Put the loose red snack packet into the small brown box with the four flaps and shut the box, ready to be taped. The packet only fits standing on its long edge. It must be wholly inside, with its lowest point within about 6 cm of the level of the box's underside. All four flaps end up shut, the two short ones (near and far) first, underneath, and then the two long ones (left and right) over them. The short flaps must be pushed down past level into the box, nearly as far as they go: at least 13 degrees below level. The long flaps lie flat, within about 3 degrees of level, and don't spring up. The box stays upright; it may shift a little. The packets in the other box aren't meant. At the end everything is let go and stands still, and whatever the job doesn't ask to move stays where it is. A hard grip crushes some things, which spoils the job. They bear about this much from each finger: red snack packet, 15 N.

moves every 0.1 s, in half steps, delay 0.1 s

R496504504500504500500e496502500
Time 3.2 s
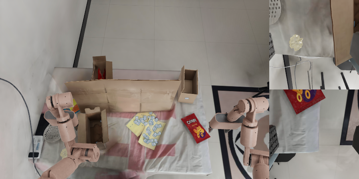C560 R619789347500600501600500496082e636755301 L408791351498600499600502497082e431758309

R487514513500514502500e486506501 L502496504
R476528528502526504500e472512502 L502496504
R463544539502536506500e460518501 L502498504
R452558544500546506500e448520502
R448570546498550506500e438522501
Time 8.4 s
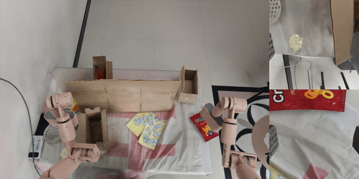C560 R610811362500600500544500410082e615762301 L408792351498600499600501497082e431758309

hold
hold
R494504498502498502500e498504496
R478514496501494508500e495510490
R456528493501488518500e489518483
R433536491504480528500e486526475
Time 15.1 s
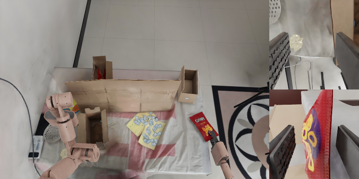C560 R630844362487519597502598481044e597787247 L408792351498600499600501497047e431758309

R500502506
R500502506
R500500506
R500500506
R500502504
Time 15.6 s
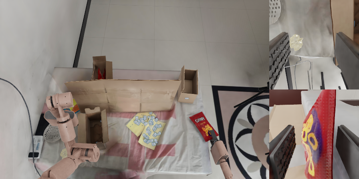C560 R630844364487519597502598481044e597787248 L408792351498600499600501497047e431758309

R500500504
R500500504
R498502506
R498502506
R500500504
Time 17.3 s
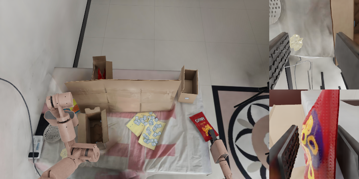C560 R629845365487519597502598481035e597787250 L408792351498600499600501497047e431758309

R500500500500500500495
R500500500500500500495
R500500500500500500495
R500500500500500500495
R500500500500500500495
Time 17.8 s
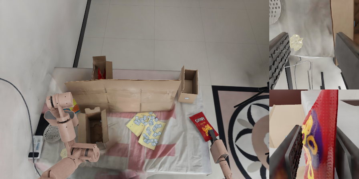C560 R629845365487519597502598481028e597787250 L408792351498600499600501497047e431758309

R500500500500500500495
R500500500500500500495
R500500500500500500495
R500500500500500500495
R500500500500500500495
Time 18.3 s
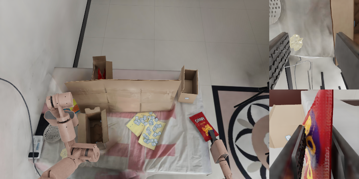C560 R629845365487519597502598481021e597787250 L408792351498600499600501497047e431758309

R500500500500500500495
R500500500500500500495
R500500500500500500495
R500500500500500500495
R500500500500500500508
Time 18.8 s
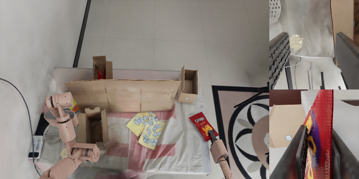C560 R629845366487519597502598481017e597787250 L408792351498600499600501497047e431758309

hold
hold
hold
R500494500
R500488500
R500466500
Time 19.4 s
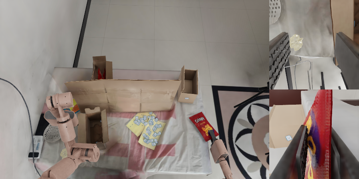C560 R629844366487519597501598481017e597787250 L408792351498600499600501497047e431758309

R500446498
R500428498
R498418498
R498452498
R498488498
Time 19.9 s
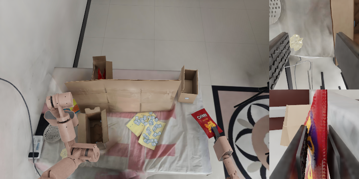C560 R630827366487519597501598481017e592786242 L408792351498600499600501497047e431758309

hold
hold
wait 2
R492498499500498498500e500500496
R468494500501490490500e501500490
R434490499504478478500e501500484
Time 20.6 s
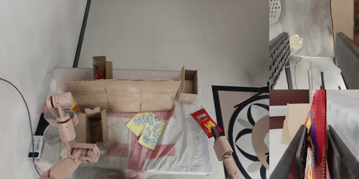C560 R628827366485519597504598481017e592786240 L408792351498600499600501497047e431758309

R400482494508468471500e502500476
R371478486513460465500e500498468
R348474474517454459500e501496462
R329470459521450458500e501496456
R314466439527446458500e504494452
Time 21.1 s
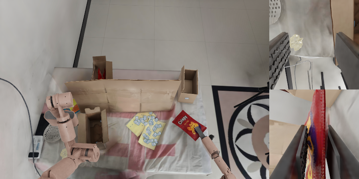C560 R596821362459517590539592500017e592786233 L408792351498600499600501497047e431758309

R309460423533444460500e506492450
R313458405535444463500e506490450
R318454390539444467500e506490450
R333450381540446473500e508488452
R347448374542450479500e508488454
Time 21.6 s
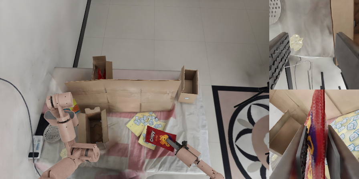C560 R547810339424512564555564553017e593783220 L408792351498600499600501497047e431758309

R371448380539458485500e505488458
R394450389535464491500e505488462
R419458405529472494500e506490470
R441468427522478496500e506492478
R467480457512488499500e503496488
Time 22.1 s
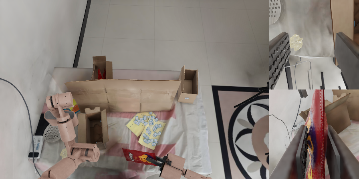C560 R518797311408505538538534586017e595781211 L408792351498600499600501497047e431758309

R489492485e500498494
R498498496
hold
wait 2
L504498504502502500500e500500500
L513494515504508498500e500498502
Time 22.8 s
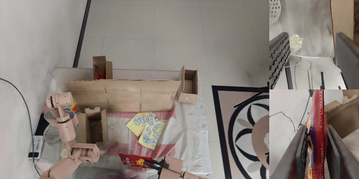C560 R515795308406504535535531589017e595780210 L408791351499600499600501497047e431758309

L526490530508518499500e498496506
L541486545510526497500e496496506
L558482555514532497500e495494510
L574478558516540495500e497494508
L594474555517546493500e495492512
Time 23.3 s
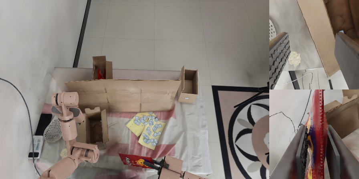C560 R515795308406504535535531589017e595780210 L417789360501600507598500479047e430757310

L609472547515550493500e495490512
L624472536515556493500e495488514
L637476519513558491500e497488514
L645480495509560491500e497488514
L647484473503562490500e497486514
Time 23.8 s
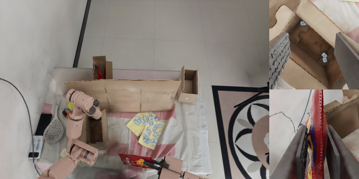C560 R515795308406504535535531589017e595780210 L450782371517597516573499432047e429755314

L640492449499562492500e499486514
L632498426496560494500e499488512
L620504407492558493500e499490512
L603510392488556495500e499490510
L581514386486550497500e499490510
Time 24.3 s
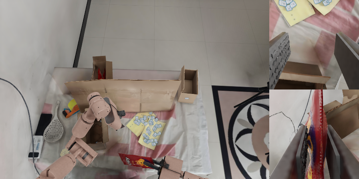C560 R515795308406504535535531589017e595780210 L485780353530595500526492404047e429751317

L563514383484546499500e501490508
L547514385482542501500e501490508
L532514394482536501500e501492508
L517512405484528503500e500494504
L508510422486522503500e502496504
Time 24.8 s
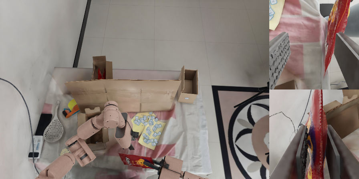C560 R515795308406504535535531589017e595780210 L499784324526593474488476404047e429749319

L504506444490516501500e502496502
L502504468494510502500e500498502
L501502488e500498502
hold
hold
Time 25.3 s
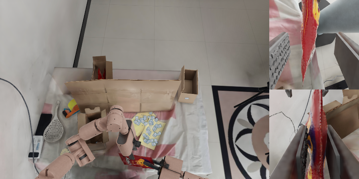C560 R515795308406504535535531589017e595780210 L500785314522591465478470407047e429749319

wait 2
L502510500502502498500
L506522498502506498500
L508528497502506498500
L508528497500506498500
L508528497500506498500
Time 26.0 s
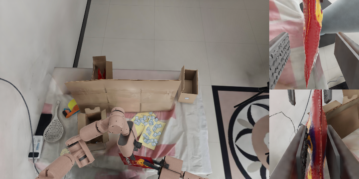C560 R515795308406504535535531589017e595780210 L501788314522591466475472407047e429750319

L508528497502506498500
L504522498
L504520494500502500495
L505524490500500500495
L505526488500500500495
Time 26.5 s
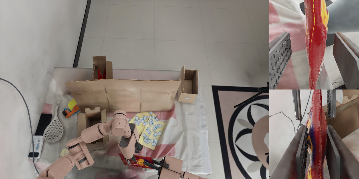C560 R515795308406504535535531589017e595780210 L503795313522591466470473408044e429752317

L505528490
L505522492
L502516494
Re510502503 L502508496500500500495
Re510502503 L500504498500500500495
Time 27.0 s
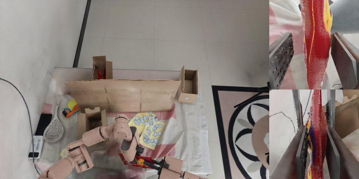C560 R515796307406505535535531589017e595780210 L504800311522591466470473408039e429755314

L500502500500500500495
L500500500500500500495
L500500500500500500495
L500500500500500500495
L500500500500500500495
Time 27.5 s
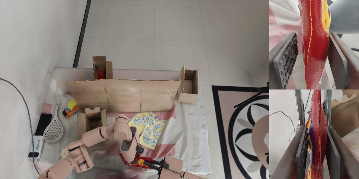C560 R515796307407505535535530589017e596780209 L505801310522591466470473408030e429755314

L500500500500500500495
L500500500500500500495
L500500500500500500495
L500500500500500500495
L500500500500500500495
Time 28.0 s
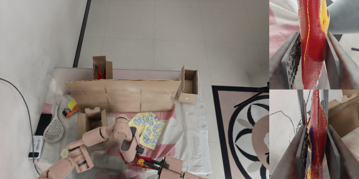C560 R515796308407505535535530589017e596780209 L505801310522591466470473409022e429755314

L500500500500500500495
L500500500500500500495
L500500500500500500495
L500500500500498500495
L500500500500498500508
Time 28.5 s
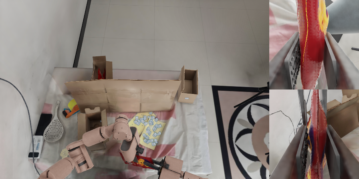C560 R515796308407505535535530589017e596780209 L504801310522591466469473409020e429755314

hold
R500500500500500500528
R500500500500500500528
R500500500500500500509
hold
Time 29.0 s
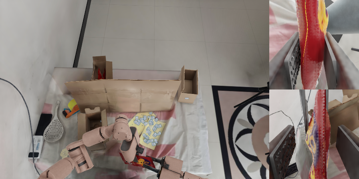C560 R515796307406505535535530589044e596780209 L504801311522592466470473408020e429756314

hold
hold
R500500500500500500538 L492492503
R500500500500500500538 L483484509
R500500500500500500514 L487488509
L487486509
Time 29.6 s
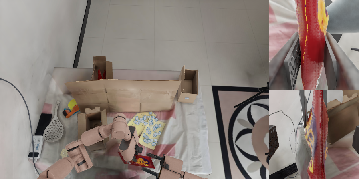C560 R515796307406505535535530589082e596780209 L503799311522591466470473408020e428755315

L483484509
L481480511e496494506
L481480511
L481482511
L481482513
